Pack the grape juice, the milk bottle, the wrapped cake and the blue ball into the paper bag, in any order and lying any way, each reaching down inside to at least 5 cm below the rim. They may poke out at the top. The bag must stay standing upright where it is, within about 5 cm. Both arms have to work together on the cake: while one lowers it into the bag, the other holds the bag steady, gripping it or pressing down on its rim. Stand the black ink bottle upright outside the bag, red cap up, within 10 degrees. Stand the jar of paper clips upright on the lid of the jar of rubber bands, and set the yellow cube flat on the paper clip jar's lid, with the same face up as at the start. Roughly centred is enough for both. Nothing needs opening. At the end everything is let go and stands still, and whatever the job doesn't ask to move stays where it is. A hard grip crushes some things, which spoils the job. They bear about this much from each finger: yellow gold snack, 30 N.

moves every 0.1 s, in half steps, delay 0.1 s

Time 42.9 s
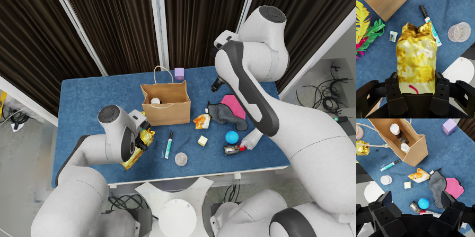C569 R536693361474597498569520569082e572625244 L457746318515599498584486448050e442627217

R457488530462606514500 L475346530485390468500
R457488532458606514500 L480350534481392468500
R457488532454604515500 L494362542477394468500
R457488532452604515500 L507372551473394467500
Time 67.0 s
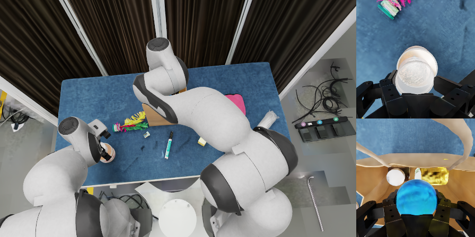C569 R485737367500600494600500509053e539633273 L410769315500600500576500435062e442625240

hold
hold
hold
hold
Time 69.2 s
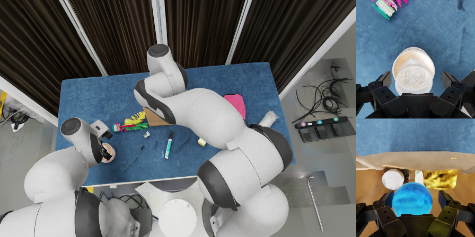C569 R484744367500600493600500509074e538634274 L411767315501600498576498436084e443625237

R504358500 L592376509507532507477
R554360485500516500500 L646422511509548507480
R601378472500534500500 L676462508507556507495
R655428459500556500500 L684494505505558509500
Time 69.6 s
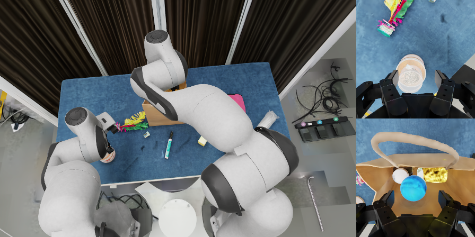C569 R489725369498600493600502500074e544631269 L431754320495600502560504420062e452627223

R690472449500566500500 L681512502503558508500
R705504436498572500500 L674516508503556508500
R704520432500574502500 L676518514503556506500
R698522430500576502500 L679518520499556506500
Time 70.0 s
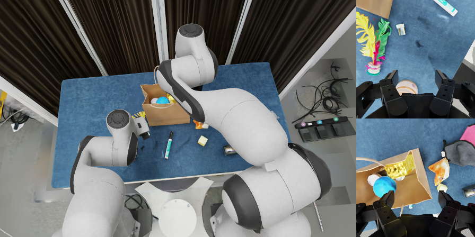C569 R514724365495600493595502469074e553627261 L454757320490599506535509407062e454628221

R692518431500576502500 L682518526497556508500
R690516431500574502500 L684520531495556508500
R688514434498574502500 L686520533493556507500
R687514436498574502500 L681522534491554507500
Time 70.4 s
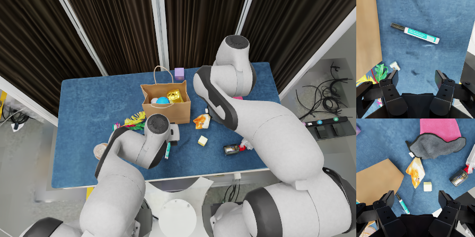C569 R543727359490599493576503435074e562625251 L481760322485598510504511401062e453627232

R685516438496574502500 L673522536489552507500
R628512451498550500500 L626516529488534501500
R623512452496550500500 L630516529486534503500
R625514452496554500500 L634520532485540507500
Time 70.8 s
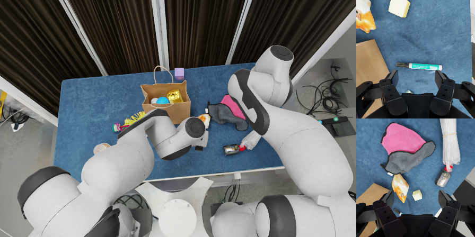C569 R570729353485599495548503412074e567625245 L507762326485598514476510403062e446630258

R629514453494556499500 L648526529486546515500
R631514453494552501500 L662532524486548519500
R603510460494540499500 L632550523490538519500
R574508467496530500500 L600566526494530518500
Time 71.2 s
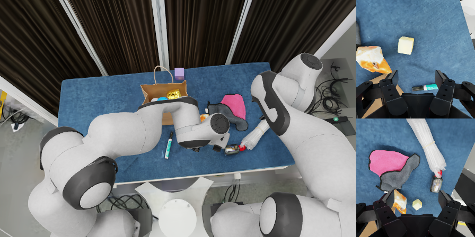C569 R587731349483598497526502403074e568625243 L528765327484598513456504410062e445639278

R534506477496518498500 L552566527497518514500
R512506483496510498500 L515558530499508510500
R501506486 L495532530501504510500
R499506488 L487508531505502509500
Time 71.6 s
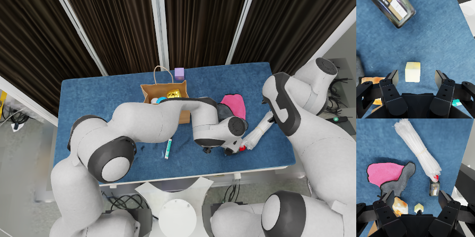C569 R592731348482598498519501402074e569625243 L536776327483598510449499414062e451649290

R499506488 L487490527507502509500
R499506488 L489484525507502509500
R499504488 L490482523507502509500
R499502490 L488484521507502509500
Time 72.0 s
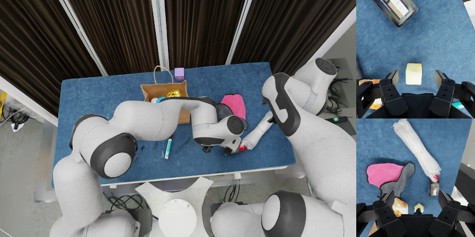C569 R592732347483598497518500402074e569625243 L536777328482598509449499414062e452651291

R497500494 L490486519507502509500
R496498496 L491488513505502507500
R496496498 L491490507
R498494498 L494492503
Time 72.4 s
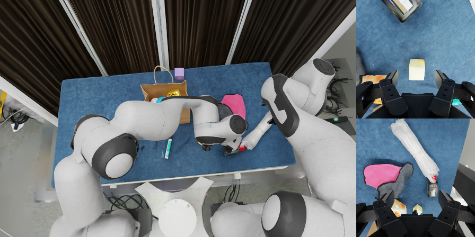C569 R592732346483599496518499402074e569625243 L535776331479597512449500414062e453651291

R498494498 L494496501
R498496498 L494498499
L494502495
L497504494
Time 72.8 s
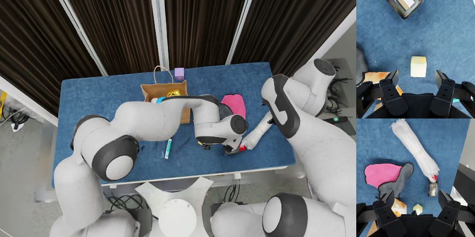C569 R592732346483599497518500402074e569625242 L535775332479597513449500414062e453650290

L497504494
L497504494
L499502494
L499502494
hold
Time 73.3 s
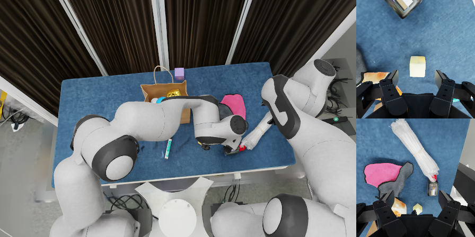C569 R592732346483598497518500402074e569625241 L534775331478597513448500414062e453650290

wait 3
L496522502
L489546505500502498500
L483568506500504498500
L483584508
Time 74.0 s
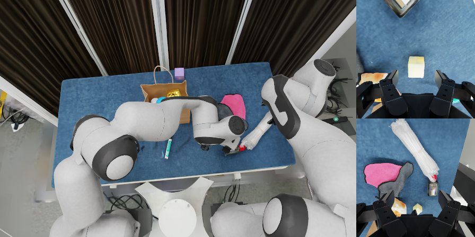C569 R592732346483598497518500402074e569625241 L532778331479597513448500415062e453651291

L491580507
L502572504
L512552503
L516534504
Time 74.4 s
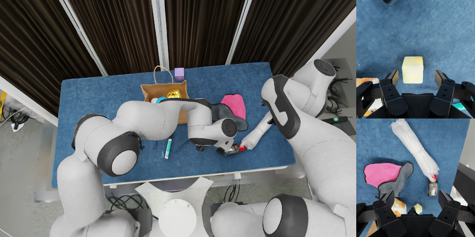C569 R592732346483598497518500402074e569625241 L528787332479597512446499416062e453653293

L518520506
L519514508
L519514510
L517514510
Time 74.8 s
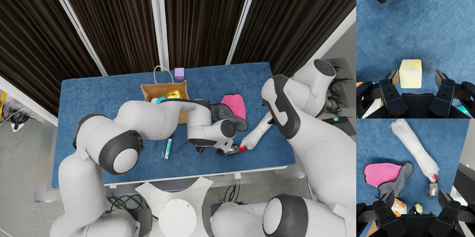C569 R592732346483598497518500402074e569625241 L529788331479597513446499416062e454654294

L517514508502500498460
L514512505500500498460
L510510505498500498460
L504506504498500500460
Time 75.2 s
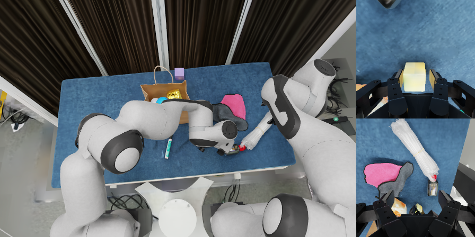C569 R592732346483598497518500402074e569625241 L531790332480597514446500416030e454656295

L500500504498500500470
L498496502500500500473
L496496500500500500473
L496498498500502502473
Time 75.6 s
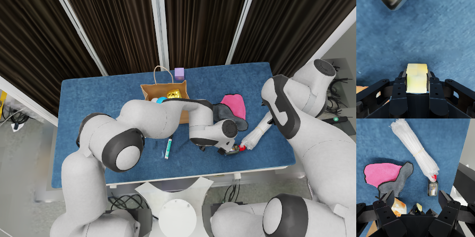C569 R592732346483599497518500402074e569625242 L531790333480597513447500415027e454656295

R491520489 L494470497
R480538476 L494442497
R459574452 L463404492500492500490
R441602430 L427370487498484500490
R426622412 L369376479498472500490
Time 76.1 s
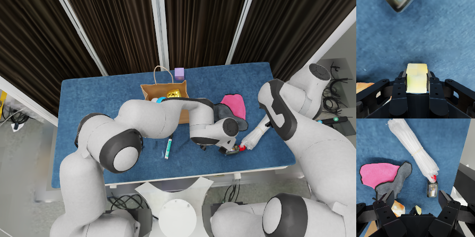C569 R589740343484599496518499402074e569625242 L532783333482598512450501414027e451652292

R419626401 L320396468500466502490
R421622402 L287424456500460504490
R423616408 L278444445500458502490
R439602430 L281452444502456504490
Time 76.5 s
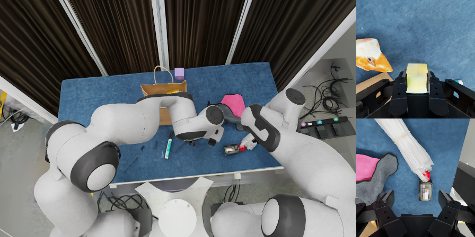C569 R579760330485599495519498402074e568625243 L510769332483598505467499406027e442638276

R453594449 L282454446503456506490
R471576473 L282454450507456511490
R487564487 L279454456511456513490
R498542496 L281452460513456515490
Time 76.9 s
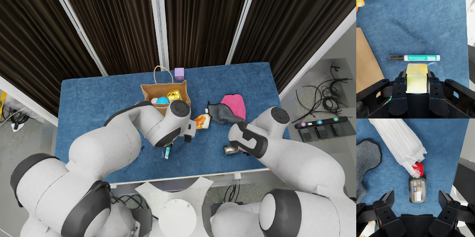C569 R572772324484599497517499401074e568625247 L483764327485599496489495401027e444628252

R504526498 L285450462513454513490e566498322
R504512500 L293450459509454511490e543506356
R502502502501498506500 L304454452505452507490
R500500504503498506500 L312458449502452504490
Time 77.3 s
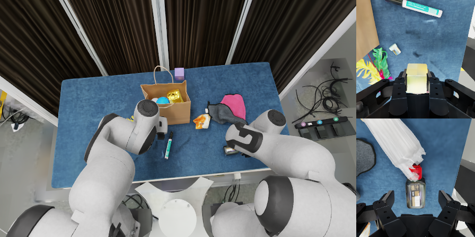C569 R573775323485599496517498401074e567625252 L452756325479598497512499401027e452626232

R500498504501496506500 L318460448502452504490
L322462448500454504490
L324464450500454504490
L354496455500464504490
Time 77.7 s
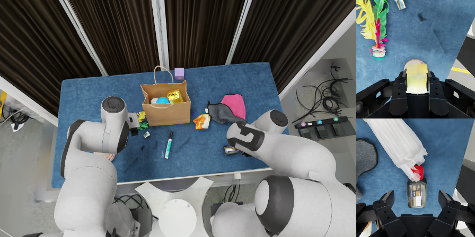C569 R573775324483599497518500402074e567625252 L426750321480598492535499406027e453627227

L382530458500472504490
L429550463500484504490
L465562472500492502490
L488550479
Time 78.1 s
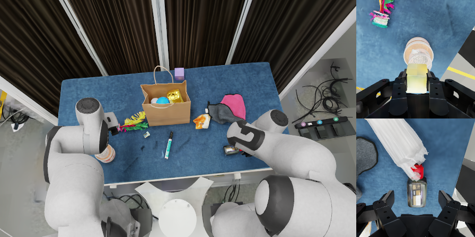C569 R573775323483598496519500402074e567625252 L412753318479597490544500410027e453627229

L498536484
L497522486
L493514487500496504490
L491510487500494504490
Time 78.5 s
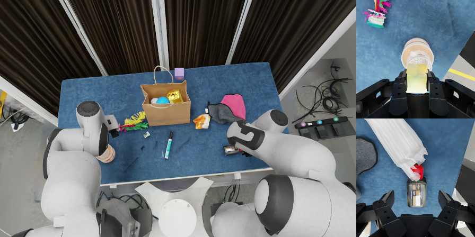C569 R573775323483598496519499402074e567625253 L412756317480597489544499410027e451626232

L491510487500494504490
L493510487
L495508489
L497504492
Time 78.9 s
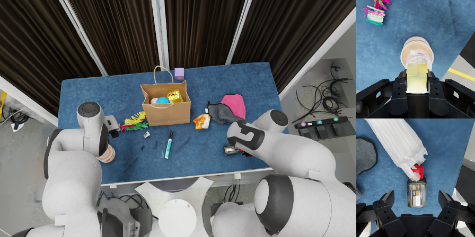C569 R573775323483598496519499402074e567625253 L411757316479597489546500411027e451626232

hold
hold
hold
hold
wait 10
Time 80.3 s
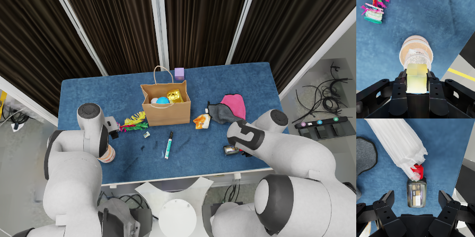C569 R573775323483598496519499402074e567625253 L411758316479597489546500411027e452626232

hold
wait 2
R496526498 L500514496
R492552497 L501526494
R490576495 L501534492
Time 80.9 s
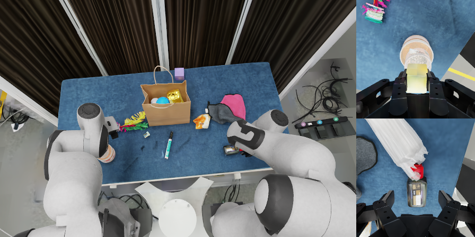C569 R571776324480598497518501402074e565626256 L411758315478597489546500411027e452626232

R495592493499496494500 L501540492
R501586494497496490500 L502536496
R502574498497496490500 L502530500
R504548504497498492500 L504522504500500496531
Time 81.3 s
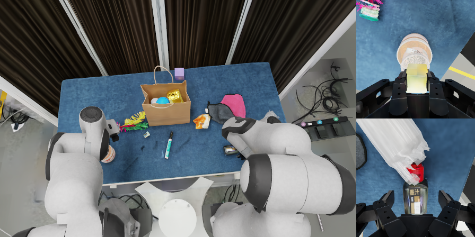C569 R570787322481598497518501402074e560628268 L411760314477597489546501411027e452626232

R503528506499498494500 L503516506500500496531
R505512509 L503514506500500496531
R503504508 L504514504498498496522
R502500504 L507492507498498496510
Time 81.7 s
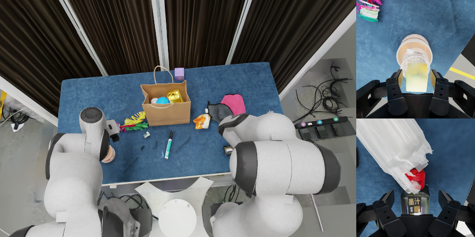C569 R570790322482598495519499402074e557631274 L411761314477597489546501411057e451626233

L511472509
R502500500502500498460 L511442509
R502500500502500498460 L511412509
R502500498500500500460 L509394507
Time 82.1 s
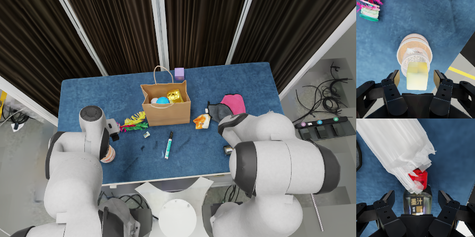C569 R570790323483599497519500402057e557631274 L411757314477597488547500412058e453627230

R502500496500500500460 L508390503
R503500494500500500460 L510408499503502494500
R503500494500500500460 L512428497503502494500
R483500488500500500460 L514458497503502492500
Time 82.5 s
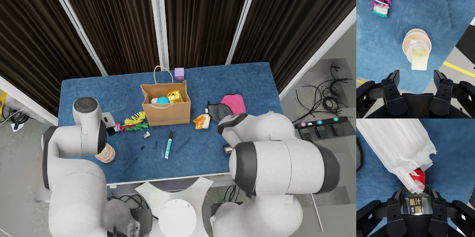C569 R570790323483599497519500402043e557631274 L410744315475596488547502412058e457628222

R464500482 L516478498501502490500
R442498474 L518490500501502488500
R421498468 L518494500499502488500
R415474465 L518496500499502488500
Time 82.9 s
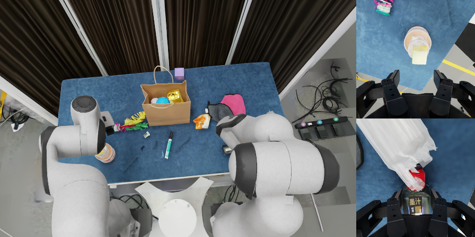C569 R567790323484599499519502402044e557630272 L409741315474596489547503412058e459629219

R417448464 L518496500499502490500
R428408475499502490490 L516494502501502492500
R437370492508502481490 L510494503
R441372504516504461490e538466299 L506494503
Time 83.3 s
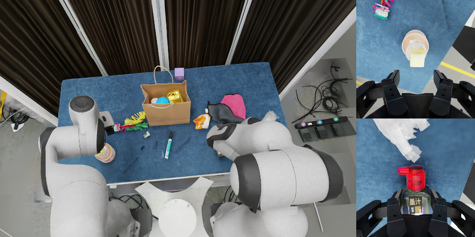C569 R558786320489599494522497403043e557628264 L411741315478597489546500411058e459629219

R446382513524504446490e504476323 L502496500
R458402514527504428490e470486362
R468424515529502416490e447494404
R480444514529502408490e439500452
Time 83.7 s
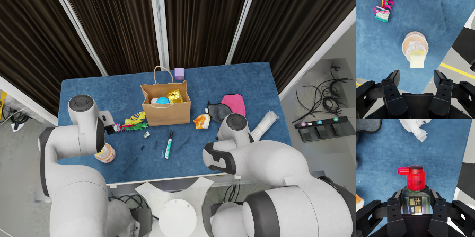C569 R550774321510600501523499403043e558625248 L412741315479597489546500411058e459629218

R490456519530502406490e441504492
R499462528532502407490
R500466536533500413490
R496478538530500421490
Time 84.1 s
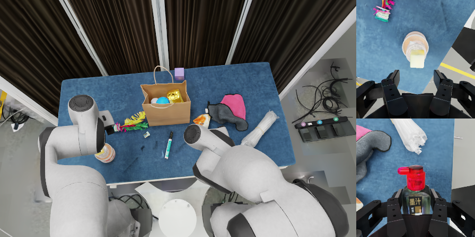C569 R549768320554583513525499403043e550625248 L412741315479597489546501411058e459629218

R494490538526502426490
R490498535523502428490
R484504537523502430490
R480506536525500430490
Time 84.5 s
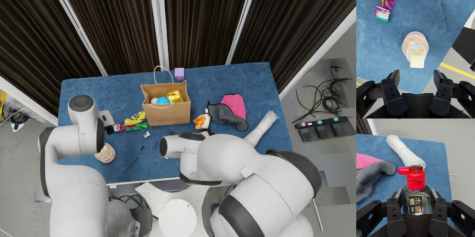C569 R550766321581556519525497403043e545630265 L412741315479597489546501411058e459629218

R478506536525498430490
R480526536524496440490
R484544537525496450490
R490552537524496466490
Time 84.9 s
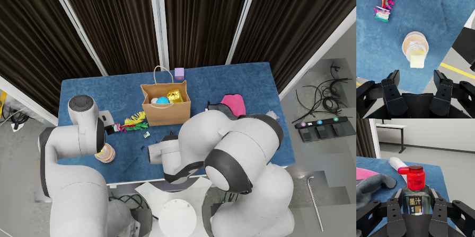C569 R548768321593528521524493403043e539642288 L412741315479597489546500411058e459629218

R496548538520496478490
R496526538519496488490
R496502540521496492490
R496484540521494494490
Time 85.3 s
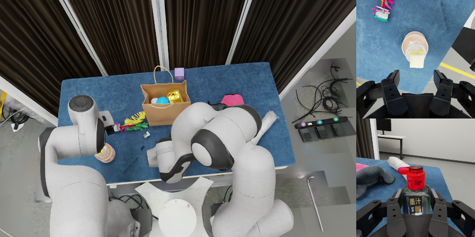C569 R548777320596522520522491403043e533653299 L412741315479597489546500411058e459629218

R496476540521492494490
R496478538521492494490
R496478536521492494490
R497482530517492496490
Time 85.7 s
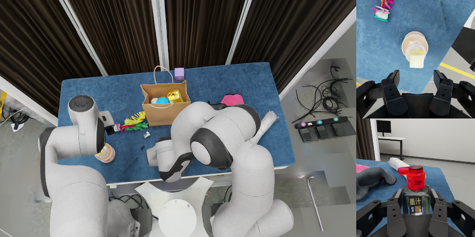C569 R548776323596519522523496403043e533654300 L412741315479597489546500411058e459629218

R498488520512494497490
R499492510506498499490
R502496502
hold
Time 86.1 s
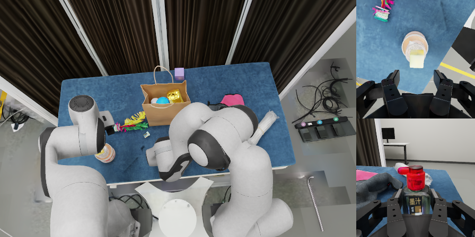C569 R547775325595517525525500403043e532655300 L412741315478597489546500411058e459630218

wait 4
R502514498
R502528498
R502538498
R498548498
R496546498
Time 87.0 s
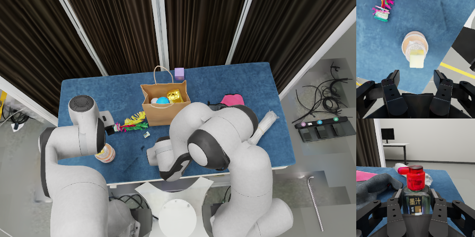C569 R548776326595517524525500403043e531655300 L412741315478597489546500411058e459630218

R494538497
R494530497
R494524499
R494520499500498502535
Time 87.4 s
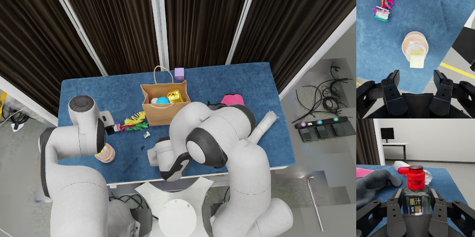C569 R548778325596517524525500403043e531657301 L412741315478597489546501411058e459630218

R494518499500498502535
R496518498498500500535
R496514498498500500527
R498512498498500500515
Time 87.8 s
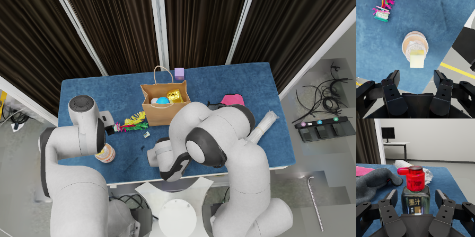C569 R548780325595517525525500403075e530658302 L412741315478597489546501411058e459630218

R500506500
R481496494
R463488490
R437470484
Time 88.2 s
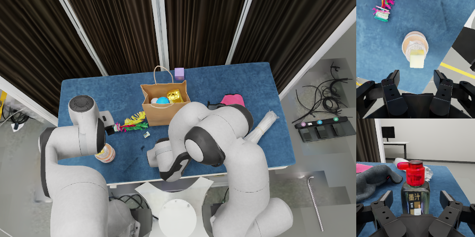C569 R546781326595518525526500403078e529659302 L412741315478597489546501411058e459630218

R422454474
R419440468
R423432468
R442434474496506500500
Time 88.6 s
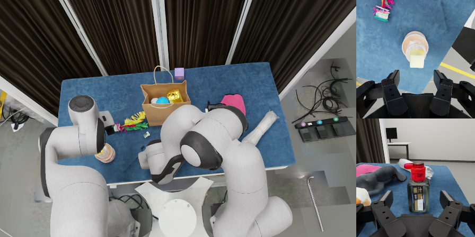C569 R535777323595517527527502404078e525659300 L412741315478597489546501411058e459630218

R460440480494506499500
R479452486494506499500
R493462487492506499500
R501470488492504497500
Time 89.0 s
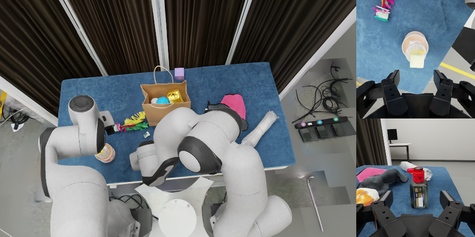C569 R529773322595517527527503404078e524657298 L412741315478597489546501411058e459630218

R503472486492504497500
R503474486492504497500
R501474486492504499500
R501476490494504499500
